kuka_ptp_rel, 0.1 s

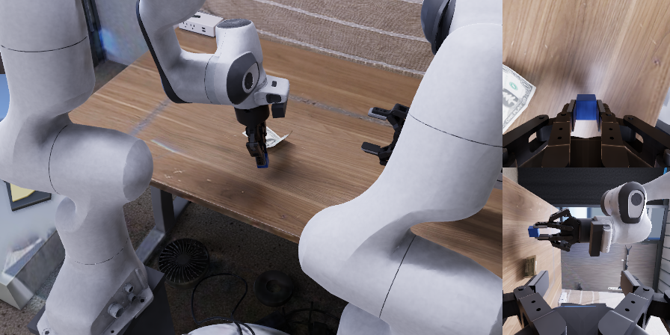R joints -8 26 -9 -132 77 80 66, 450 -115 195, 0 100 1, 0 -1 100, 85. L joints 12 9 -28 -151 -20 161 32, 413 112 70, 0 -19 -98, -96 -28 5, 23. Camera -392 -235 864, 66 30 -69, 42 -91 0

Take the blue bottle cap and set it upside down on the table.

L: PTP_REL {A1 1.23, A2 -0.78, A3 -0.62, A4 0.65, A5 -5.58, A6 -2.60, A7 7.58}
L: GRIP(0.2)
